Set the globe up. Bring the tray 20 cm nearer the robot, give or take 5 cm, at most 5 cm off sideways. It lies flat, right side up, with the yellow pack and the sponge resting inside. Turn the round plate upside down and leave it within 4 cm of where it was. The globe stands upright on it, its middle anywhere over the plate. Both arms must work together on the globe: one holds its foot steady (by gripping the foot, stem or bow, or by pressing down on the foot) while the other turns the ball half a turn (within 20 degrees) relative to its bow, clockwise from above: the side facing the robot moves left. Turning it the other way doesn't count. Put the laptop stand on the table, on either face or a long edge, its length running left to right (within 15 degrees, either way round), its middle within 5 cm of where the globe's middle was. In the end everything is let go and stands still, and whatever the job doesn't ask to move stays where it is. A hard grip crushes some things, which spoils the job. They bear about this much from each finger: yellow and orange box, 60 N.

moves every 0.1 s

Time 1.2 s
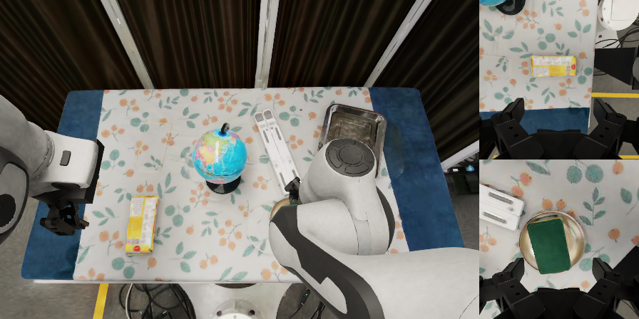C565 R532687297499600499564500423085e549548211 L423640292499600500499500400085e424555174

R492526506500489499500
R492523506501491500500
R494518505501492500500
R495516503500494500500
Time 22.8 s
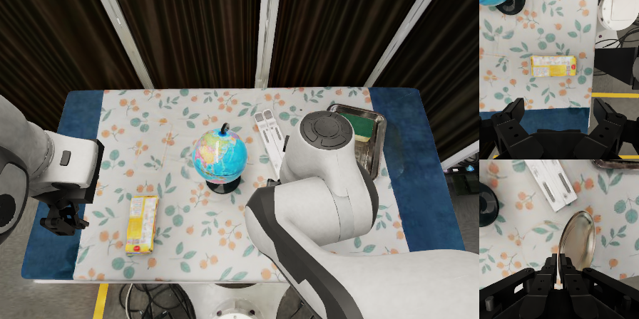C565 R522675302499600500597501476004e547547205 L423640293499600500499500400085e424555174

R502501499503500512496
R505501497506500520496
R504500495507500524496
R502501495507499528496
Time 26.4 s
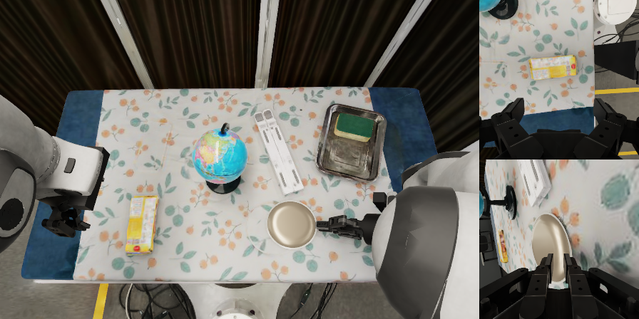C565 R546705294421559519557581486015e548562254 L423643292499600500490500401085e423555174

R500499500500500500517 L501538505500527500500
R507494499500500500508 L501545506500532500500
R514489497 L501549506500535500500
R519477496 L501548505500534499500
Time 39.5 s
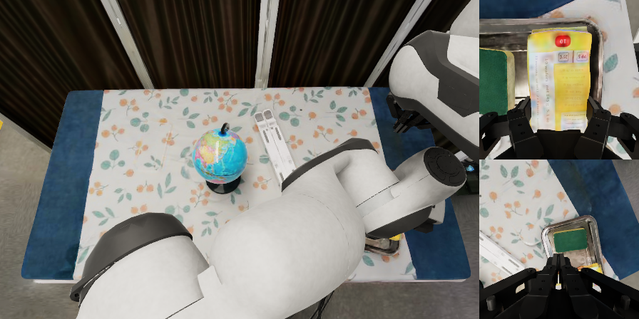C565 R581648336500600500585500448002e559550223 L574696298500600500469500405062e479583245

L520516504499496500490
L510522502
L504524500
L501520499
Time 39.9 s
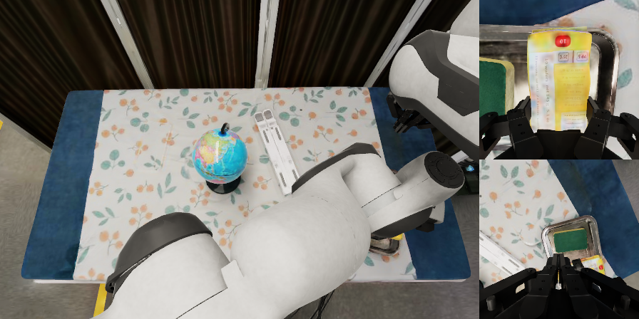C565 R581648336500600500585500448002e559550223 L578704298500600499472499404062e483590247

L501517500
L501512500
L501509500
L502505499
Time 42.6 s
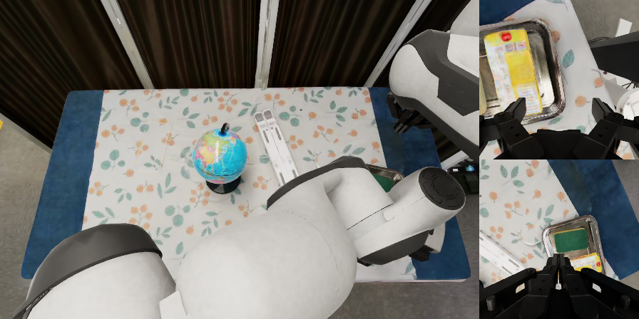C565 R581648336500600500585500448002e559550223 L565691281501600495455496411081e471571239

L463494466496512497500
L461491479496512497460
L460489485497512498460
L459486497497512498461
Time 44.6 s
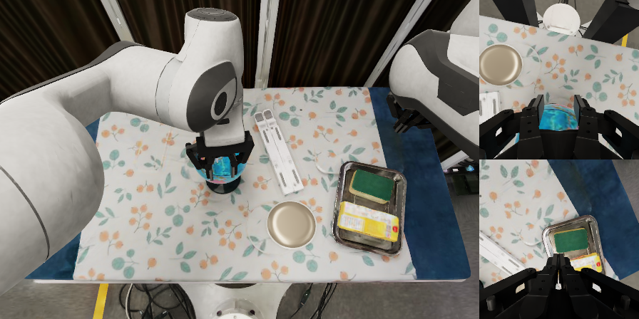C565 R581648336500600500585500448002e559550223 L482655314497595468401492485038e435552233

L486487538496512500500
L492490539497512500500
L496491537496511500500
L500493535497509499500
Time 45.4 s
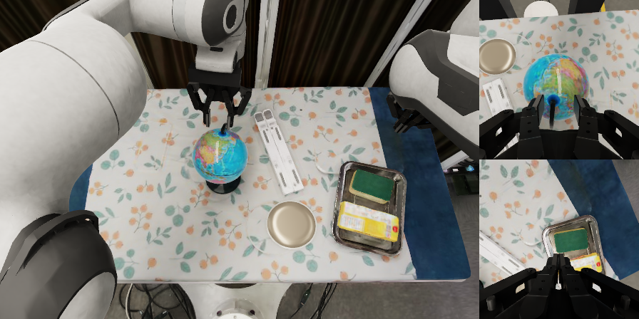C565 R581648336500600500585500448002e559550223 L482650342491592462401496513038e442568258

L505497522499505500500
L505497518499505500500
L505498516498504500500
L503499512
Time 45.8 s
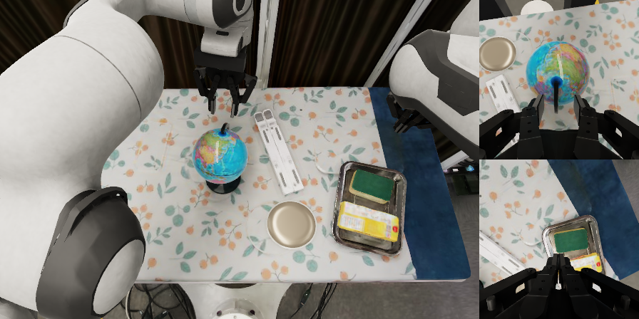C565 R581648336500600500585500448002e559550223 L484649348489591461402497519038e445575265

L502499509499501501500
L500499504
L499498501
hold
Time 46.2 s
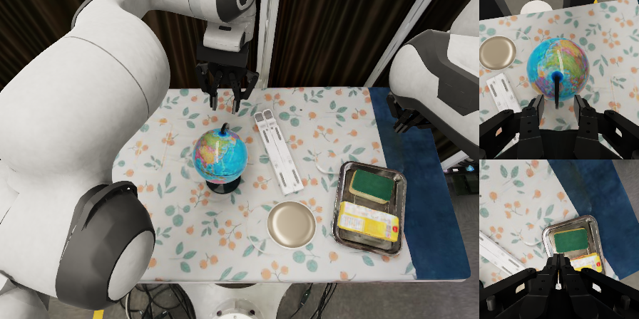C565 R581648336500600500585500448002e559550223 L485649350489591460402497520038e446578268

hold
hold
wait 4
L501511495500502500500
L502521489500503500500
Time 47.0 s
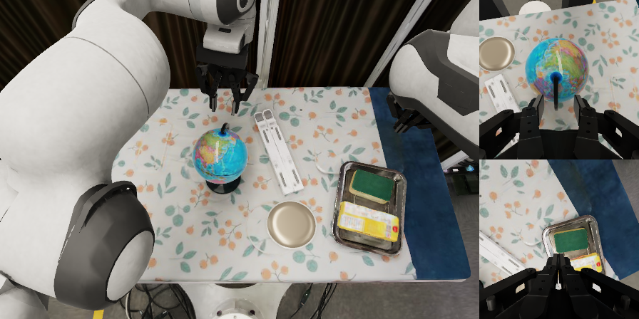C565 R581648336500600500585500448002e559550223 L484651349487591460402496522038e446577267

L501525488
L498519490
L497510495
L498508496
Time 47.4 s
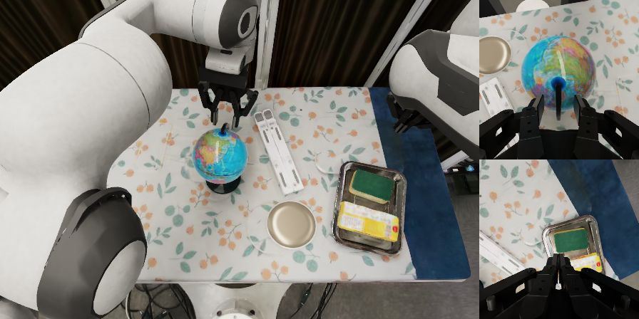C565 R581648336500600500585500448002e559550223 L484659346487591460403496523038e445575265

L500504498
hold
L499499500501500499462
L499499500501500500462
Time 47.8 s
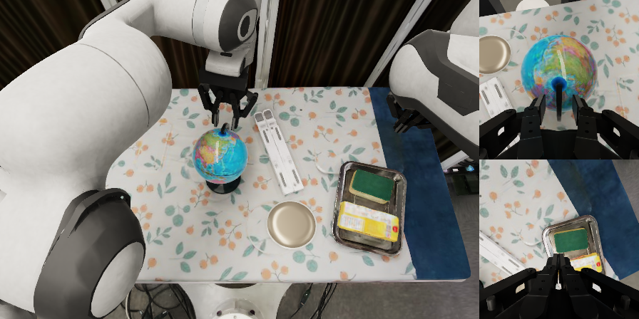C565 R581648336500600500585500448002e559550223 L484659345487591461403496523034e445574265

L499500499500500500466
L500500500500500500474
L500500500500500500483
L500500501500500500491
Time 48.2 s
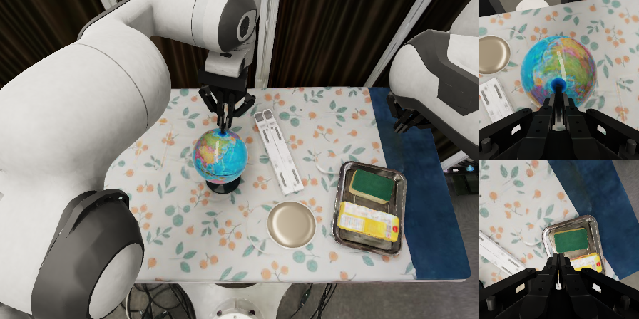C565 R581648336500600500585500448002e559550223 L484659345487591461403496523008e445574264

L500500500500500500492
L500500500500500500492
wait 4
L500493500
L500487500
L500481500
L500481499
L500489499
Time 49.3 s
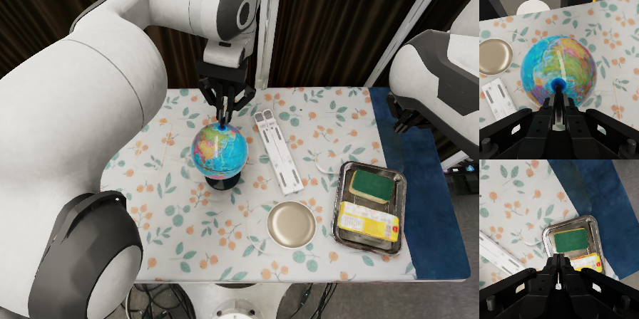C565 R581648336500600500585500448002e559550223 L484653346487591461403496523008e445573264

L500497498
hold
hold
hold
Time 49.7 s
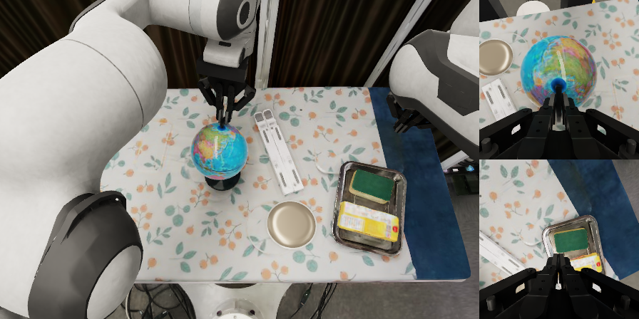C565 R581648336500600500585500448002e559550223 L484653345487591461403496523008e445573264

L500498499
hold
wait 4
L501500497500494500492
L502500495500488500492
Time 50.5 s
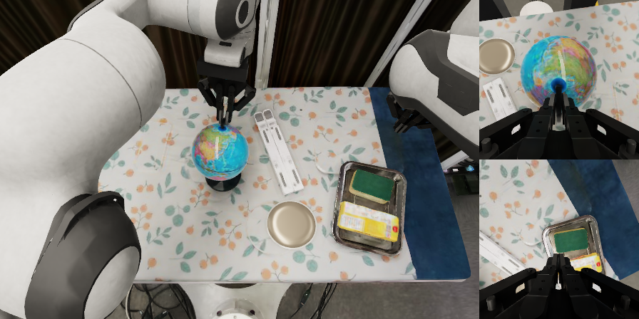C565 R581648336500600500585500448002e559550223 L484652344489591460401496517008e444572263

L503500491500481499492
L503500489500476500492
L504501487500474499492
L505501487501474500492
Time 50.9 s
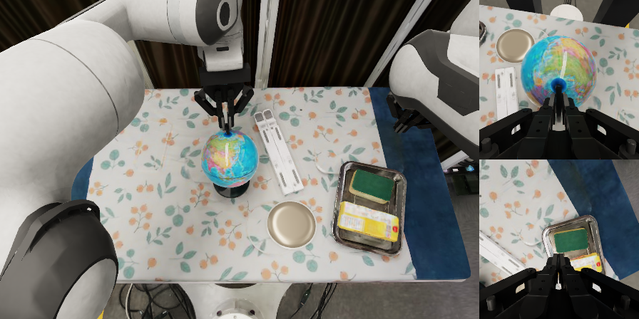C565 R581648336500600500585500448002e559550223 L486652340504591458402496481008e441567258

L506501484501474500492
L506501481501474500492
L506501480501473499492
L505501481501473499492
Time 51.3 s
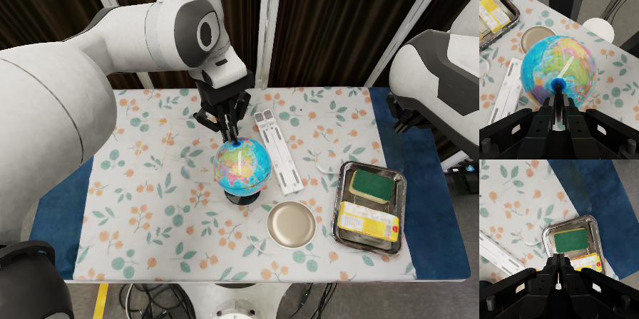C565 R581648336500600500585500448002e559550223 L488652333520591464417496444008e437559248

L506501480500473500492
L507501480501474500492
L510501478501474500492
L510501476501473500492
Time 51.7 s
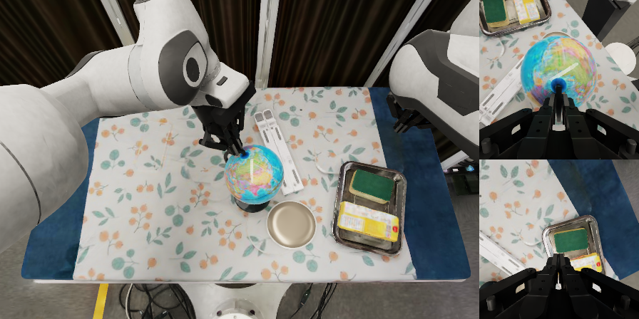C565 R581648336500600500585500448002e559550223 L491652325531591473442495419008e434553236

L511500475501473500492
L511500476501473500492
R489500496498501502499 L513500475501473500492
R479501492495502504499 L514501475501474500492
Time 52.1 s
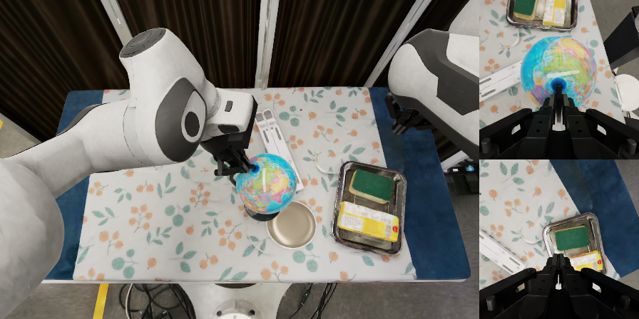C565 R578648334498600497585500447002e558550223 L497652314539591489484495401008e429549219

R462501488491504508499 L517501475501474500492
R454501485489505509499 L517500475501473500492
R447502483487506510499 L517499475502473500492
R445502483487506510499 L517499474502473500492
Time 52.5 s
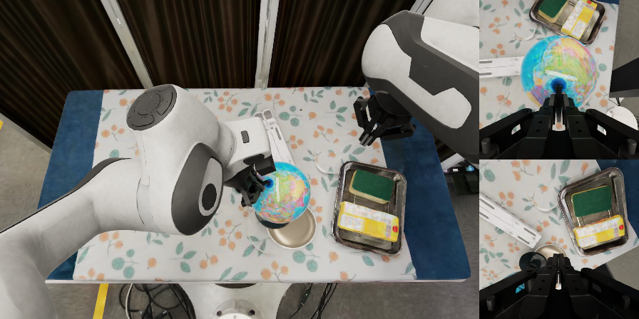C565 R558649327484597481580502441002e554550226 L504652303540591506524496403008e427548206

R446502483487506511499 L520500476501474500492
R447502483487507511499 L522500479501475500492
R449502483487506511499 L521499482501477500492
R452502484488505510499 L517499483501479500492
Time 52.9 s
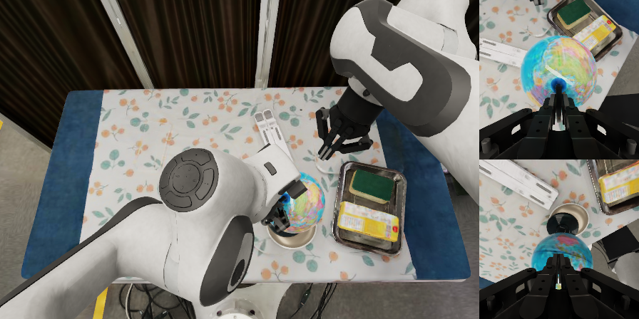C565 R536650320466588465575502433002e547551230 L513652293536591519557495418008e428548196

R457502486490505508499 L514499486501482501492
R460502487491505507499 L513499488501484501492
R467504486493504506499 L511501492501488500492
R471506486494503504499 L508503495501492500492
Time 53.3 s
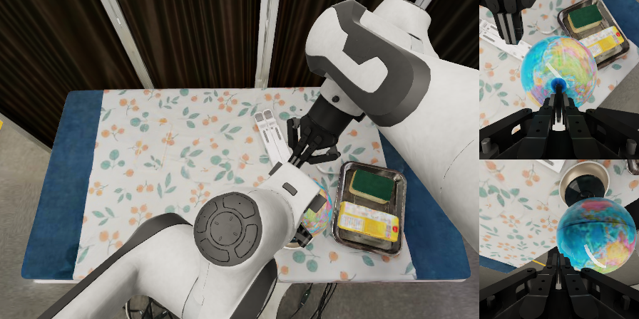C565 R520651314456579457570500429002e543551232 L518653288530591527573496431008e431550191

R477507486497502502499 L503507499501496500492
R480507487498501502499 L502508501
R485506488 L501507502
R489507490 L501505502
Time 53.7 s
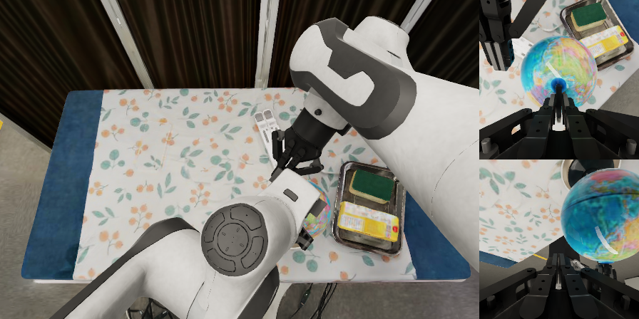C565 R512654309454576455570500428002e544551231 L518656288530591528574496433008e432549192

R492505493 L501502501
R494503493 L501501501
R498501497
hold
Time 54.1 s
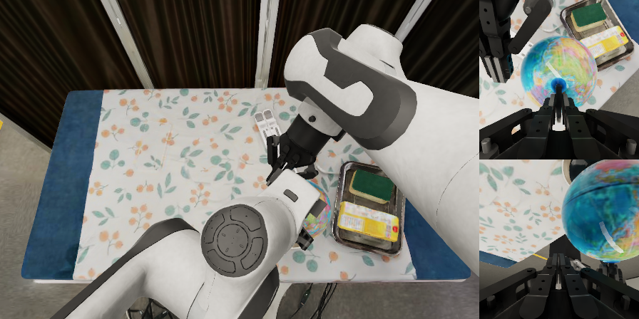C565 R510655307454576455569500428002e545550229 L518656288530591528574496433008e432549192

hold
hold
hold
hold
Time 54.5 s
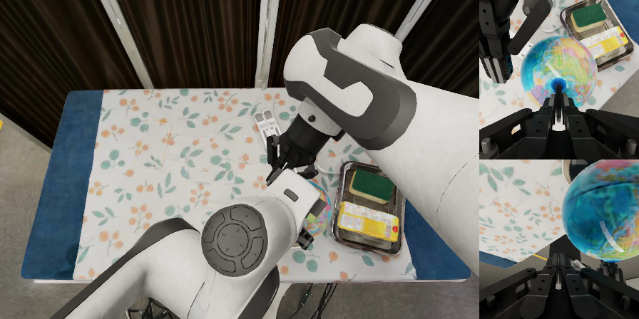C565 R510655307454577455569500428002e545550229 L518656288530591528574496433008e432549193

hold
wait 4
R504506496
R508511492
R509510492
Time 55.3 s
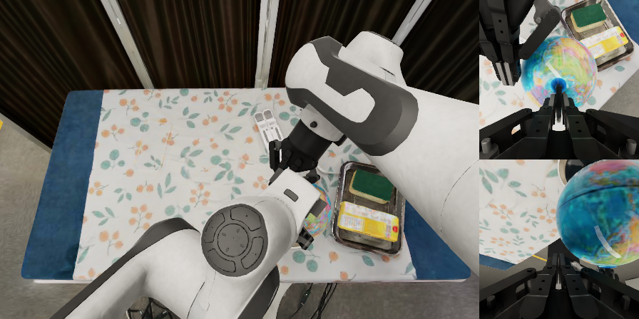C565 R512658305454577455569499428002e546550229 L518656288530591528574496433008e432549193

R507505496
R505502500
R505504499
R509502501
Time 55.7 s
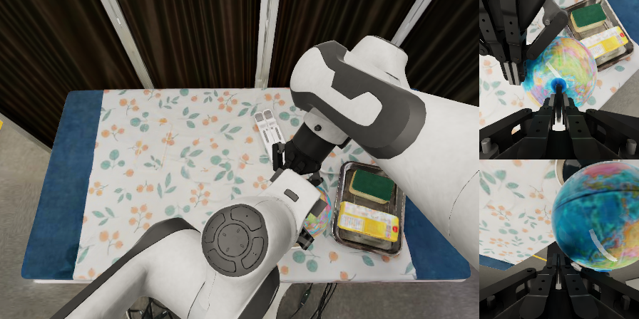C565 R513659304453577456569500428002e547550228 L518656288530591528574496433008e432549193

R513499504
R517497505
R517498503
R516499500
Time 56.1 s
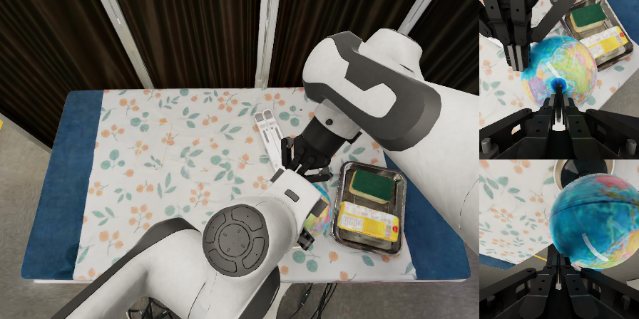C565 R518656306453577456569501427002e548550229 L519656288530591528574496433008e432549193

R516499499
R518499497
R517500496
R516501493
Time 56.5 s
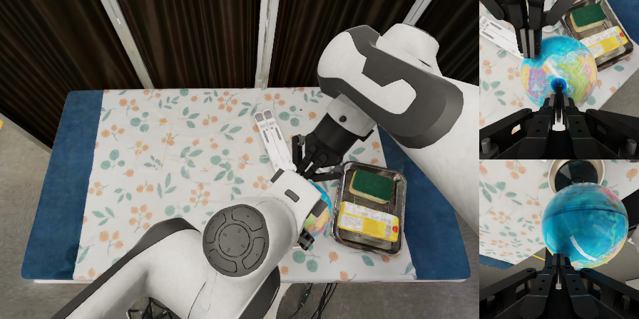C565 R523655306453577456569501427002e549550228 L519656288530591528574496433008e432549193

R515502492
R514503490
R513503488
R512504487
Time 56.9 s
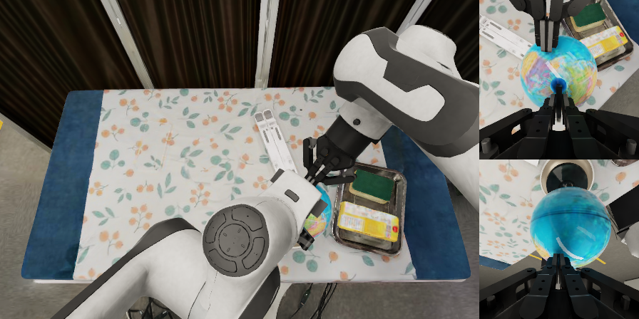C565 R529654304453577456569501428002e553550225 L519656288530591528574496433008e432549193

R511505487
R509506487
R508506486
R508507486
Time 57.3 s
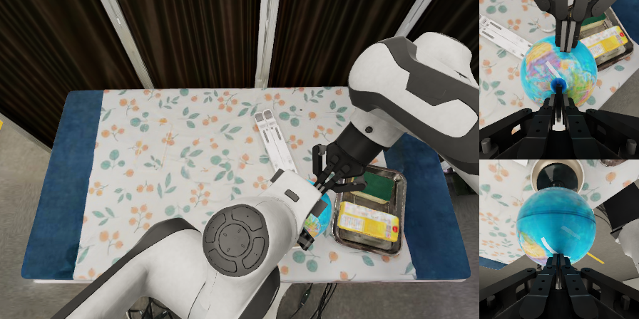C565 R533653300453577456569500428002e558549221 L519657288530591528574496433008e432549193

R507507486
R505508486
R504508486
R502509484
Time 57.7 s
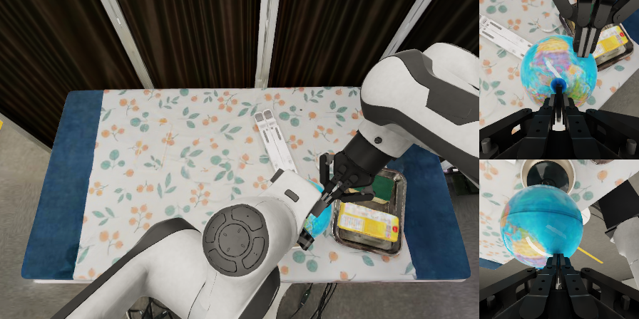C565 R536654295453576455569500428002e563549217 L518657288530591528574496433008e432549193

R500510485
R498510486
R496511487
R494511488
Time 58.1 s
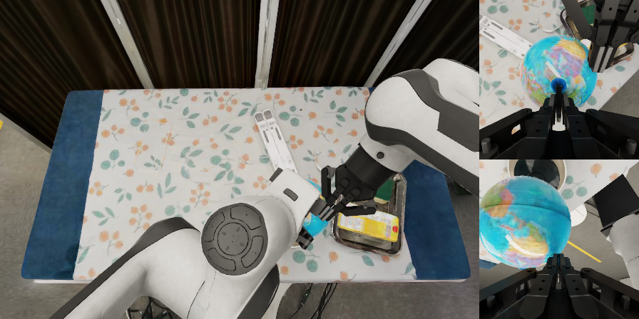C565 R536656288454576454570500428002e567550212 L518656288530591528574496433008e432549193

R494511490
R494510492
R494509493 L501500498
R496507498 L501500498
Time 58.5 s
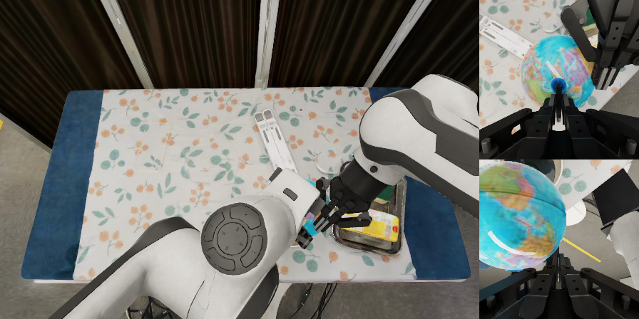C565 R533659284454576454570499428002e570550209 L518656288530591528574496433008e432549193

R499504502 L501500498
R501503505
R503499501
R505496497
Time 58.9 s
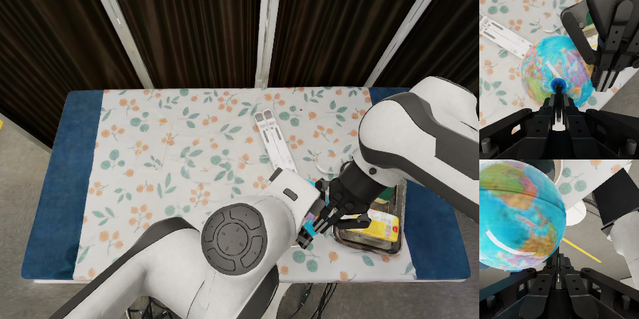C565 R533659283454576455570500428002e570550208 L518656288530591528574497433008e432549193

R506492493
R505491489
R503494494
R501499498
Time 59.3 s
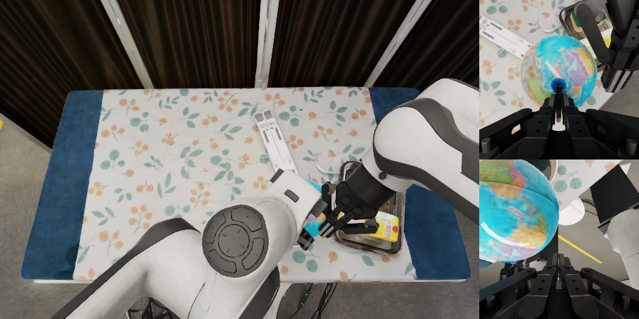C565 R535656281454577456569500428002e574552202 L518656288530591528574496433008e432549193

hold
hold
hold
hold
R506494506 L500500501500499500528
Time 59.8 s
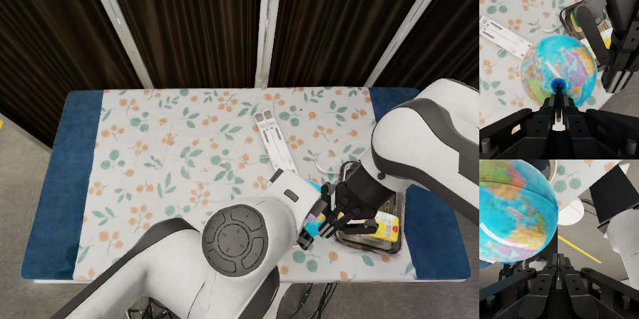C565 R535656281454577456569500428002e573551203 L518656288530591528574496433009e432549193

R512488512500501500499 L500499501500499500528
R514478522499506498499 L500499500500500500526
R510473526498510497499 L501497501501500500518
R500468531497517493499 L498489497500500500509
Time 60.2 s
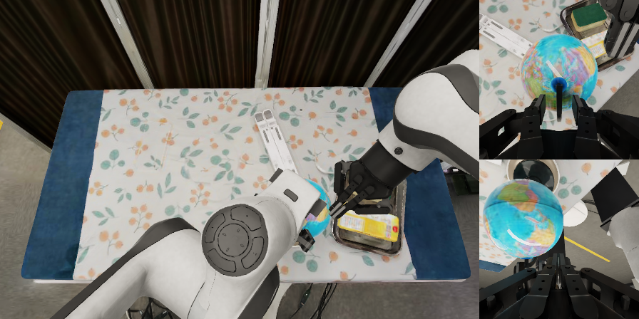C565 R540649289452578459563498422002e572551205 L518656288530591528574496433034e432549193

R493466534497523490499 L494480494
R488477536497526489499 L486471492
R488490537497528489499 L481470491
R488513539497528488499 L469476494
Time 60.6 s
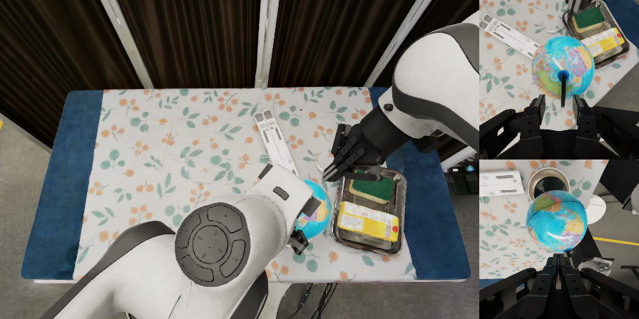C565 R536640306453585476522485404002e566550207 L512645285529591528575497433035e426553180

R486524541497528488499 L461481497
R485533540497528488540 L451487501
R487534539497528489540 L448489502
R488536536497528489540 L447490502
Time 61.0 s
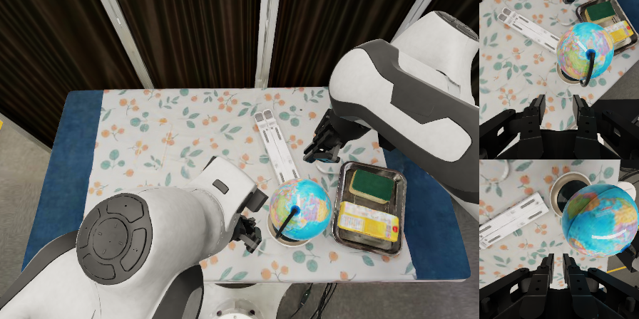C565 R530653323461592490477480405018e556549219 L492640286529591528575496434035e417559167

R489538535497528489540 L447490502
R490540531497527488540 L447490502
R491540528497527488540 L447490503
R493539523498525489540 L450490503
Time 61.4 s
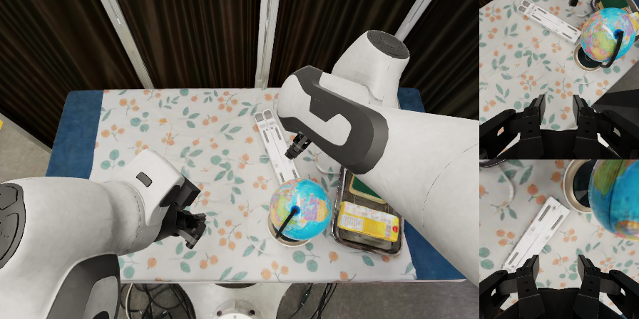C565 R526670335476597499438484423054e544551232 L470636287529591528575496434035e413566157

R494539520498523490536 L454491503
R495536516498521492527 L459493502
R495533515498519492518 L462493502
R497529513498517493509 L466494501e509507491
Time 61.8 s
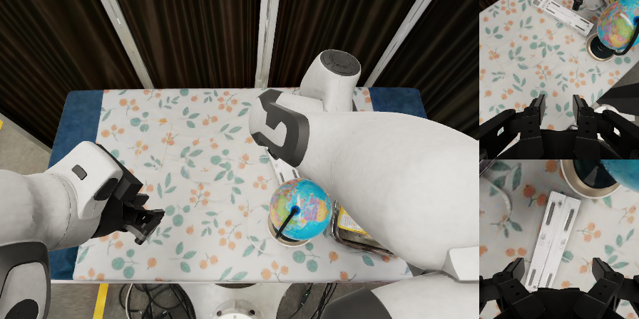C565 R525684341487599501418490444085e534556242 L454633288529591528575496434035e414570152

R497526512498516493500 L469493501e510505493
R497522511499513494500 L474494501
R497520509499511495500 L477495501
R498516507499510496500 L483496501
